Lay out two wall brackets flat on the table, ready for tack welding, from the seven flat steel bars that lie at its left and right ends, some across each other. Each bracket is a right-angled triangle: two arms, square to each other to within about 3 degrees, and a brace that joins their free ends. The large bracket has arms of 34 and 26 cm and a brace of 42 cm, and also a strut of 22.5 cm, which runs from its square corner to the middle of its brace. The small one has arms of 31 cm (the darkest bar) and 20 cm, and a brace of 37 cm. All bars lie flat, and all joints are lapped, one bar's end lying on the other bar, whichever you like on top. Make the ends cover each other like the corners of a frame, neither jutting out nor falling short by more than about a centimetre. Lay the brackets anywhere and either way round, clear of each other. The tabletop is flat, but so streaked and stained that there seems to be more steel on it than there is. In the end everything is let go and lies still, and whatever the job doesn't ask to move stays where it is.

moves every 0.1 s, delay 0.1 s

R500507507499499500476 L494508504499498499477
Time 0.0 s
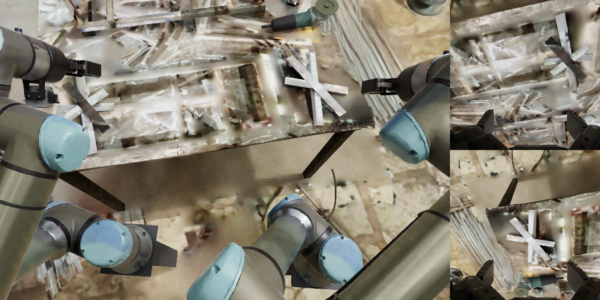C567 R594647353506587549400503506087 L410646365503586551400500506087

R500513514498497500476 L488515508497496499477
R500528529495494499477 L476532517494492498478
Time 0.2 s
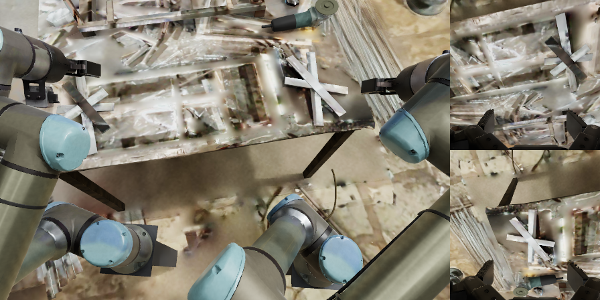C567 R594649355505588548400504504073 L409649366502587550400501504071

R500536539494493498491 L469543523493489497493
R499547549492491498500 L461555528491486496500
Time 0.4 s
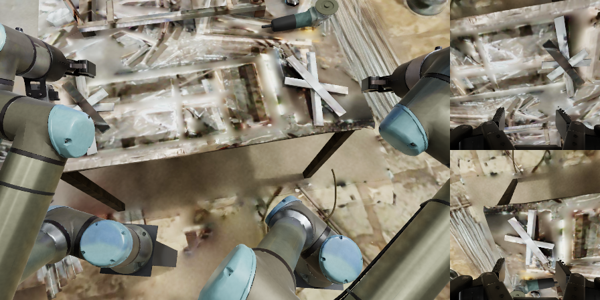C567 R595655361504589545400505499064 L403656370501589546400502497065

R499549551492490498500 L460557529490485496500
R499553552491489498500 L459559529489484496500
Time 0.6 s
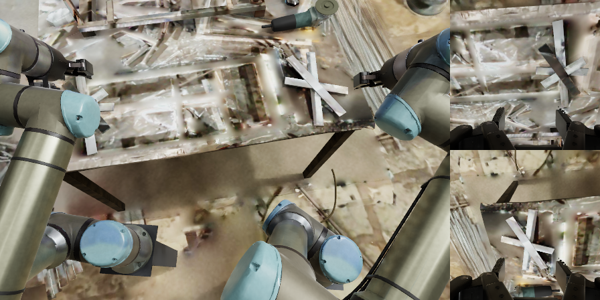C567 R595664371502592540400505493064 L396666376499591540401504488065

R500552552491490498500 L460560529490484496500
R500553551491490498500 L460561528490484496500
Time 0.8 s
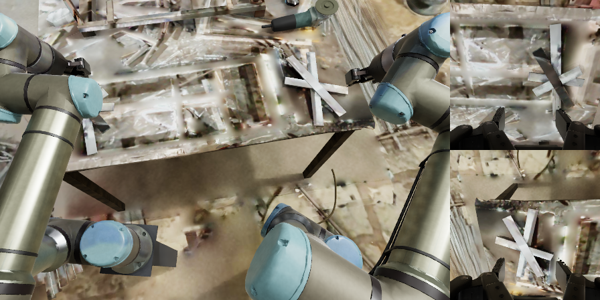C567 R595671378501593536401506488064 L391674380497593536402505480065

R500552551491489498500 L461562527490484496500
R499554550491489498500 L462562527489484496500
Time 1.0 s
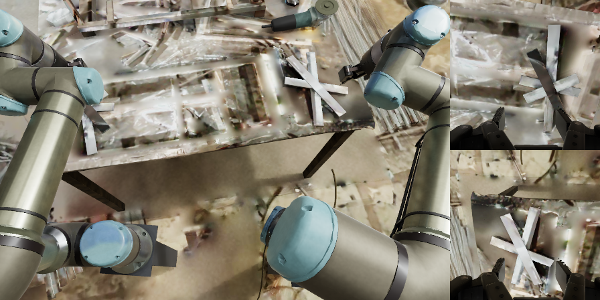C567 R595683389500596529402506479064 L382688387496596527406505468065

R500554550491489498500 L464562527489483496500
R500556548491489498500 L465563526489483495500
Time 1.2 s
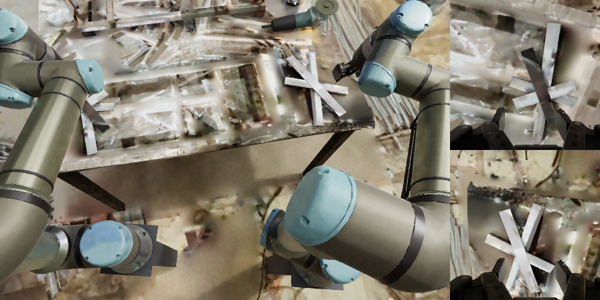C567 R595691396499597525404506474064 L377697390496597522408505460065

R500556547491488498500 L466565524490482495500
R499558545490488498500 L470564521490483495500
